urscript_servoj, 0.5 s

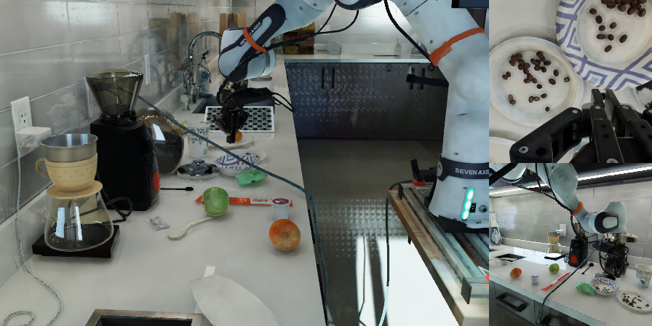R joints -17 38 -18 -97 12 139 4, 591 -391 94, 7 -11 -99, 69 72 -3, 9. Camera 437 1143 490, 7 -95 -30, -100 -7 0
servoj([-0.3046, 0.6604, -0.3065, -1.6847, 0.2103, 2.4347, 0.0611])
rq_move(228)

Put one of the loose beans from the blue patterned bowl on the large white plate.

servoj([-0.5843, 0.8800, -0.2043, -1.3668, 0.1683, 2.6417, -0.5087])
rq_move(255)
